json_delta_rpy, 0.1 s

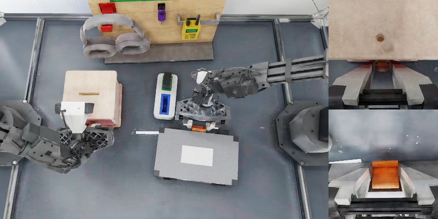R 12 -121 31, -33 3 -94, -12 -99 1, 40. L 7 200 55, 59 0 -81, 1 -100 0, 23. Camera -163 -9 792, 30 -1 -96, 0 -100 1

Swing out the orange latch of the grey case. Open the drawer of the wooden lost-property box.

{"right": {"position": {"x": 0.4, "y": -0.3, "z": 4.1}, "rotation": {"roll": -0.5, "pitch": -4.1, "yaw": 0.0}, "grip": 0.54}, "left": {"position": {"x": -6.1, "y": -0.4, "z": 0.6}, "grip": 0.10}}
